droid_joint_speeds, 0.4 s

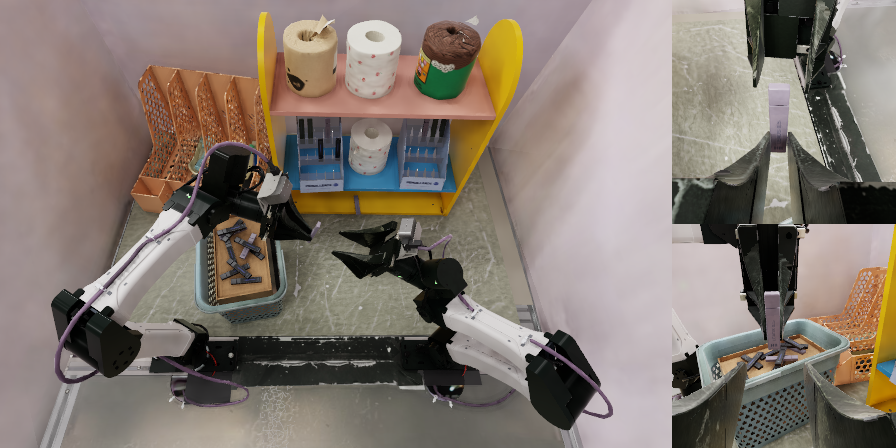R joints 40 50 14 63 -28 18, 165 -47 295, 29 87 40, 95 -29 -6, 46. L joints -30 74 70 -33 70 31, 184 25 305, -22 -95 -20, -98 21 6, 12. Camera -178 -8 951, 51 -3 -86, -1 -100 3

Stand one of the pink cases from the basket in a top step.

[0.00, 0.04, 0.01, 0.01, 0.00, 0.00, 0.49, 0.00, 0.00, 0.00, 0.00, 0.00, 0.00, 1.00]
